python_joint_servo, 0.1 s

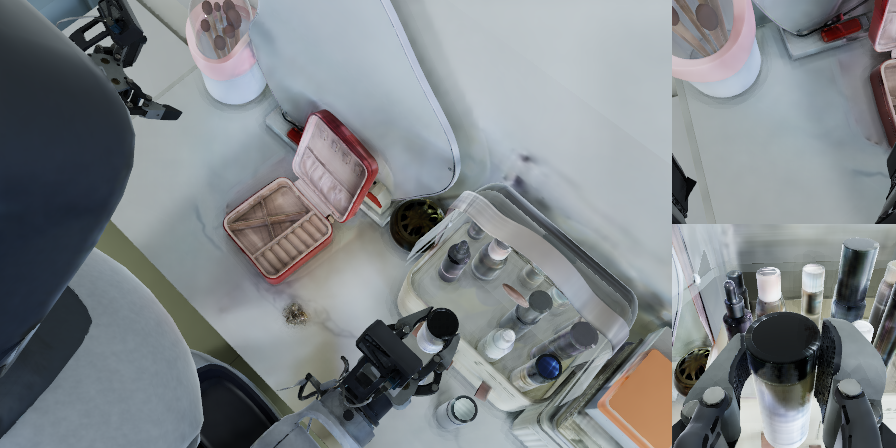R joints -128 -95 83 -134 -99 4 -3, 356 -204 257, 100 -4 0, -4 -100 0, 40. L joints 109 -80 -123 -134 50 -30 -61, 353 341 225, 78 -23 -58, -27 -96 1, 121. Camera 149 -224 1021, 26 25 -93, 70 -71 0
right.servo_j([-2.236, -1.660, 1.441, -2.336, -1.734, 0.072, -0.055])
right.gripper.move(0.040)
left.servo_j([1.902, -1.400, -2.141, -2.333, 0.879, -0.521, -1.069])
left.gripper.move(0.121)

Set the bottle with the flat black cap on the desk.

right.servo_j([-2.276, -1.637, 1.405, -2.301, -1.746, 0.062, -0.124])
right.gripper.move(0.028)
